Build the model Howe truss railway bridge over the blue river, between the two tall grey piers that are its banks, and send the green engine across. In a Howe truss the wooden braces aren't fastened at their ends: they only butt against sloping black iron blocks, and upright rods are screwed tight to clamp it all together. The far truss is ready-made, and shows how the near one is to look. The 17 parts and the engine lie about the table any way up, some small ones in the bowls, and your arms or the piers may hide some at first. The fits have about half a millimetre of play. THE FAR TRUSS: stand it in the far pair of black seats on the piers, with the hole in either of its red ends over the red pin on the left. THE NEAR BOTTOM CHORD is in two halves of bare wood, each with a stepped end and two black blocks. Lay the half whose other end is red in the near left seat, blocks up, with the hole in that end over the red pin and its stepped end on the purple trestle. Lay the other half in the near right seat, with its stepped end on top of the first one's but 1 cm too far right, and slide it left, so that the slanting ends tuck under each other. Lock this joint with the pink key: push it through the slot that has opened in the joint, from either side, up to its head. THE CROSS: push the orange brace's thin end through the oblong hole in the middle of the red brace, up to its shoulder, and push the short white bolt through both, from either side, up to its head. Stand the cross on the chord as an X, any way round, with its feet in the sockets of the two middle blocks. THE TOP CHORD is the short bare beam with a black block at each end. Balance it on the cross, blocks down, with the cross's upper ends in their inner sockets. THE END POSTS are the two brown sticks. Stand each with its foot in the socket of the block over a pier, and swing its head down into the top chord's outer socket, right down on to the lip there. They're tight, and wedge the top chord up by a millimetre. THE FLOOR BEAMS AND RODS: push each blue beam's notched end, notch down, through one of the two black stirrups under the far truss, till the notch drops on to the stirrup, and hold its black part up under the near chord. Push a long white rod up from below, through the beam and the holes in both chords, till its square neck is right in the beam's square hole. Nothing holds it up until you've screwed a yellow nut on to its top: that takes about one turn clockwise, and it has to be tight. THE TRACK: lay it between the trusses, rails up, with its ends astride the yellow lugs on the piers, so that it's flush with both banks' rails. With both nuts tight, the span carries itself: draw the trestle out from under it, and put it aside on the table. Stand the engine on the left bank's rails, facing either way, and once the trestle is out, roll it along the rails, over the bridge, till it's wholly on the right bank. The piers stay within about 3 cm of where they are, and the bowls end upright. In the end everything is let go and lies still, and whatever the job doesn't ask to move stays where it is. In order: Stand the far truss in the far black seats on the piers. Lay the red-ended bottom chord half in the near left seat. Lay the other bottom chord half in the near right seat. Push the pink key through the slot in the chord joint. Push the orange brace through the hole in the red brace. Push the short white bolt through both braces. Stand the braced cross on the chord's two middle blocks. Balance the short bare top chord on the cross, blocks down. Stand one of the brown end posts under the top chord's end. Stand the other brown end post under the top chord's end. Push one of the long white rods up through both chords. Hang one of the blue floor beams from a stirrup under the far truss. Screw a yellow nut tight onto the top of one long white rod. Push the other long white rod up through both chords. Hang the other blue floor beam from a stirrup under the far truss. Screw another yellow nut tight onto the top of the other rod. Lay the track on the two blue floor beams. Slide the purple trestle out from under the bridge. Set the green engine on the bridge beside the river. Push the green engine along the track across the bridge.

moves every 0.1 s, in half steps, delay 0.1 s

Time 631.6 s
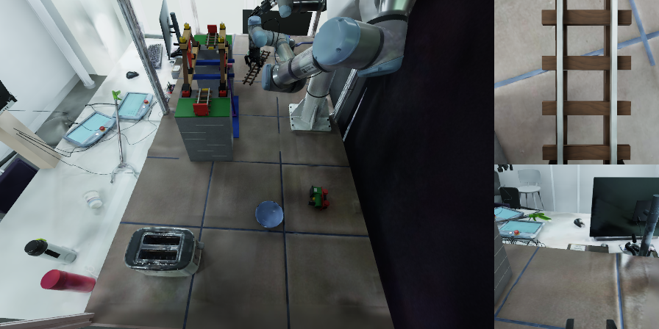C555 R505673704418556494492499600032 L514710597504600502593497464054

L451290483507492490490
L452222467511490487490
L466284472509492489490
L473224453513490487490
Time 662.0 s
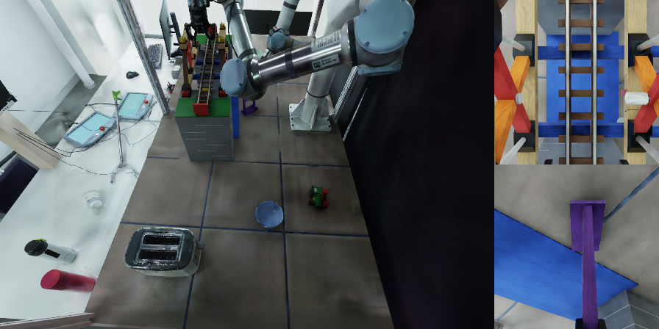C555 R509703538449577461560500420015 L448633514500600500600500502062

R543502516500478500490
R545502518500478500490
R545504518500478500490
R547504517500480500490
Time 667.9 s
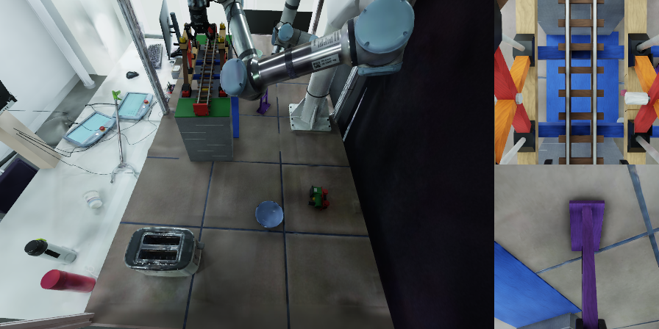C555 R533707548467576444586500449015 L448633514500600500600500502062

R500510498
R500510500
R500510502
R500510500
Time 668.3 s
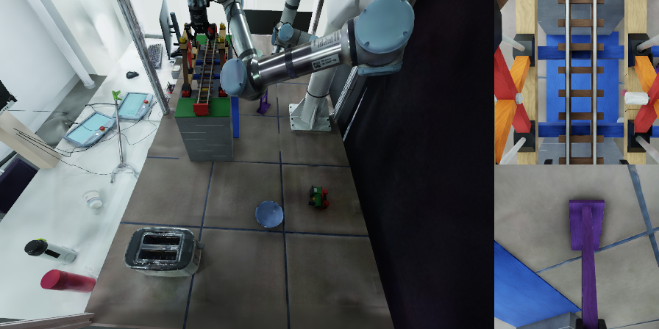C555 R533707548467576444586500449015 L448633514500600500600500502062

R500508498
R500508498
R500508500
R500508500
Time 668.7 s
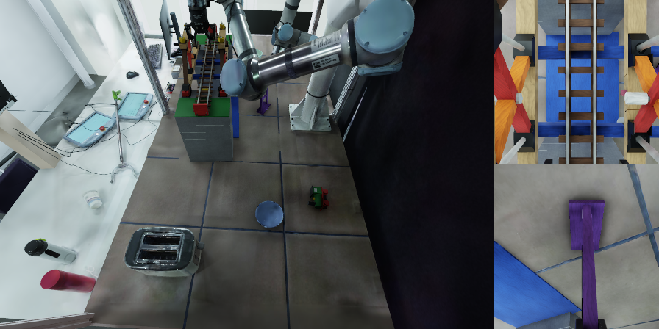C555 R533707548467576444586500449015 L448633514500600500600500502062

R500510500
R500508498
R500508498
R500508500
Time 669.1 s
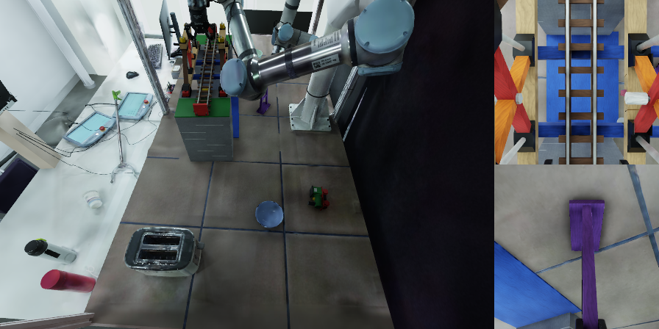C555 R533707548467576444586500449015 L448633514500600500600500502062

R500508500
R500508500
R500508500
R500508500
R500508500
R500508500
R504510508
R509510512
R511510519
R515510523
R513508519
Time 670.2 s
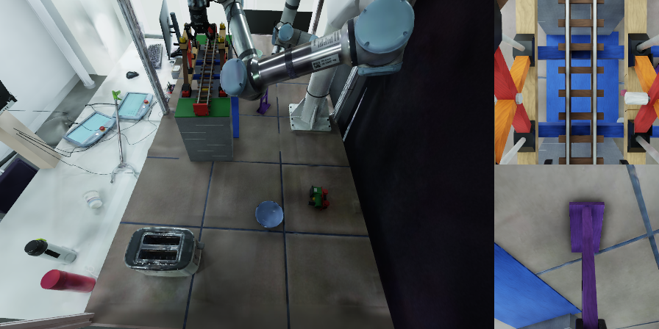C555 R533708549467576444586500449015 L448633514500600500600500502062

R509506514
R506502506502500500522
R504502502500500500522
R502500500500500500522
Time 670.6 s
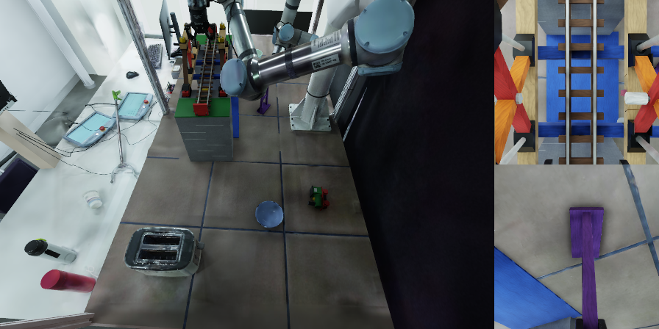C555 R534709551467576445586500449015 L448633514500600500600500502062

R502500500500500500522
R502500500500500500521
hold
hold
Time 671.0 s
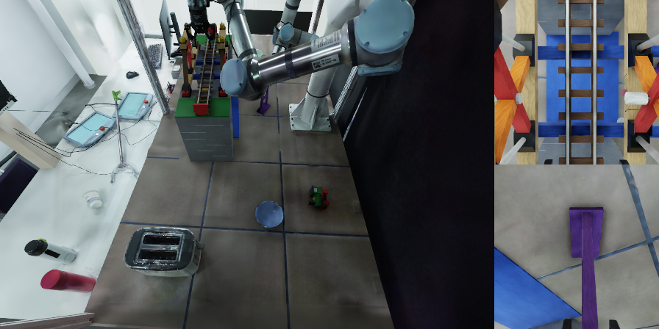C555 R535709551467576445586500449037 L448633514500600500600500502062

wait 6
R502492506
R507482514
R509478516
R511472519
R513468521
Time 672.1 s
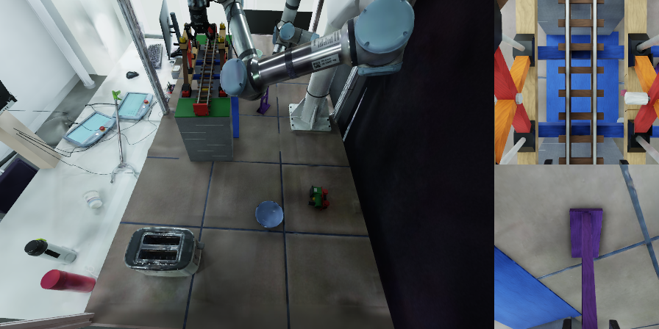C555 R535707553467576445586500449037 L448633514500600500600500502062

R515466523
R513468523
R515466525
R515466525
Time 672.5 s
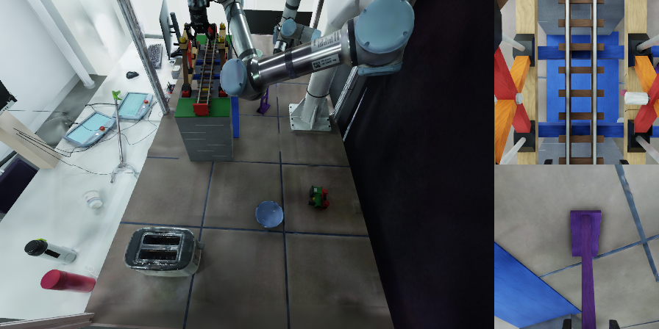C555 R537703556467576445586500449037 L448633514500600500600500502062

R516464527
R516464527
R511472519
R509482514
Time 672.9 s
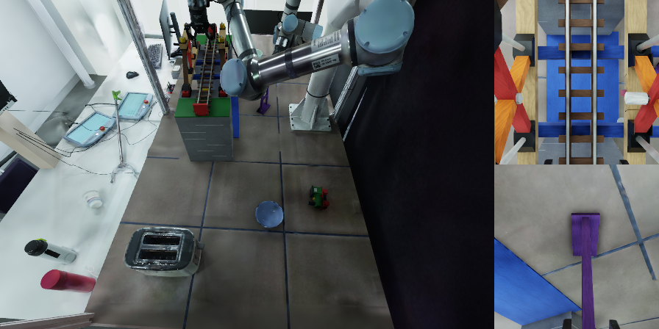C555 R539699558467576445586500449037 L448633514500600500600500502062

R504490508
R502496504
hold
hold
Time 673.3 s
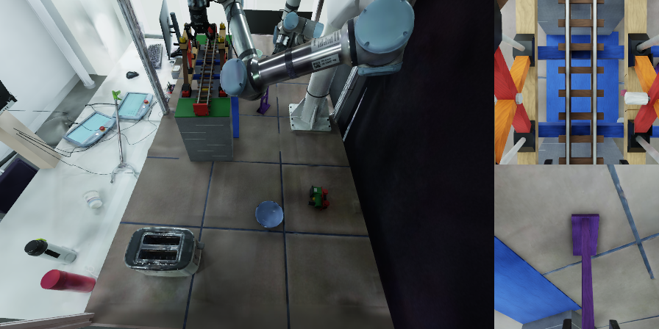C555 R539697560467576445586500449037 L448633514500600500600500502062

hold
L501506486
L505516448498494496500
L514532387494486492500
L526548314491476488500
L548560243487466485500
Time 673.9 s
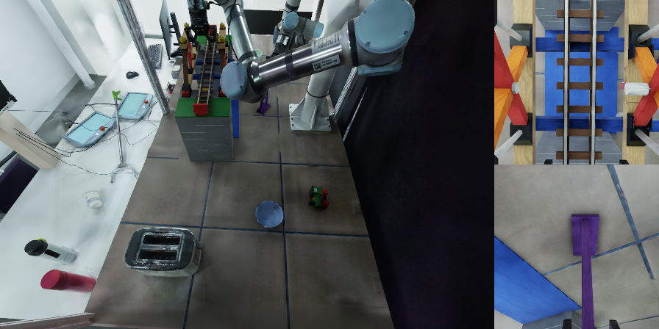C555 R539697560467576445586500449037 L449635506502600498600498505062

L544550281489472487500
L570554240489466485500
L557538307491474488500
L589542261491466484500
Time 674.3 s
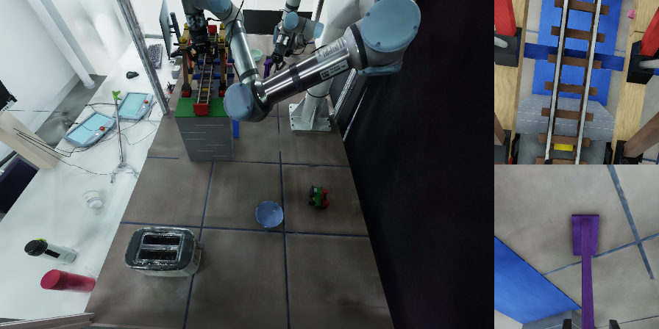C555 R539697560467576445586500449037 L456642477508599494598493519062

L627544221489460481500
L612534270491466484500
L648532241491460482500
L616522313495470486500
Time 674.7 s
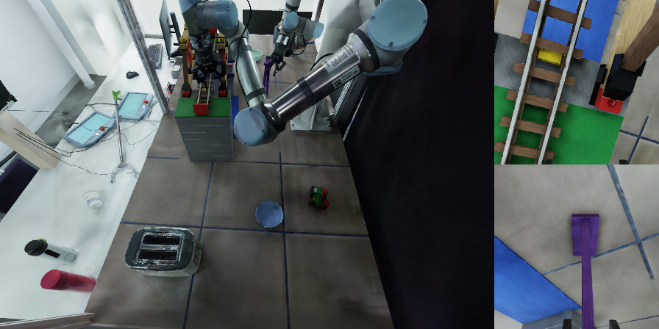C555 R539697560467576445586500449037 L468647448516598492593487533062

L653520291495464484500
L682516284495460482500
L655510325495466486500
L673508326497464484500
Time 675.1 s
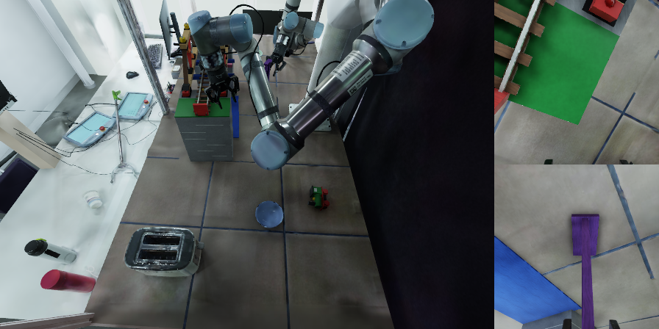C555 R539697560467576445586500449037 L484649426523597492588483545062

L676504344497466486500
L671502362497468486500
L642500394499474490500
L598498430500482494500
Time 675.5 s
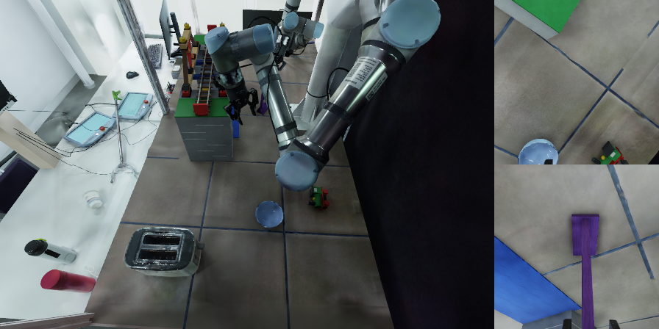C555 R539697560467576445586500449037 L504650407530595495579478557062

L560498459500488496500
L531498478500494498500
L515498489
L506498496
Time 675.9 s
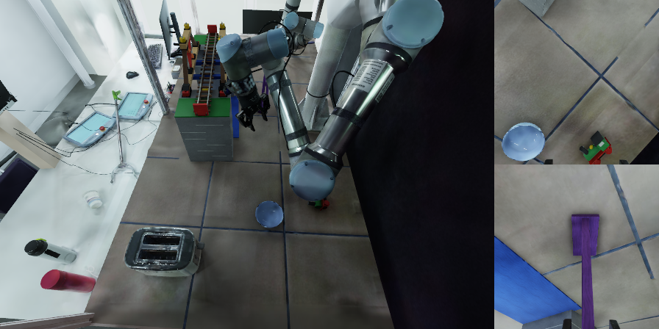C555 R539697560467576445586500449037 L513650400532595496575477562062

L504500498
hold
hold
L498504500
